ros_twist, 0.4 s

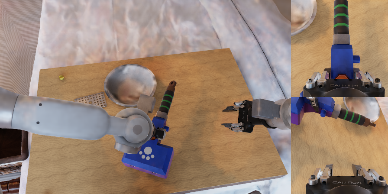R 434 -265 291, 39 35 -85, 92 -17 36, 43. L 419 -45 203, 34 -25 -91, -33 -93 14, 42. Camera 86 -6 977, 53 0 -85, 0 -100 0

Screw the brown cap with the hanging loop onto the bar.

right_twist: {linear: {x: 0.001, y: 0.000, z: 0.002}, angular: {x: 0.00, y: -0.01, z: 0.00}}
right_gripper: {position: 0.044}
left_twist: {linear: {x: 0.050, y: -0.037, z: -0.083}, angular: {x: 0.34, y: 0.27, z: -0.07}}
left_gripper: {position: 0.028}
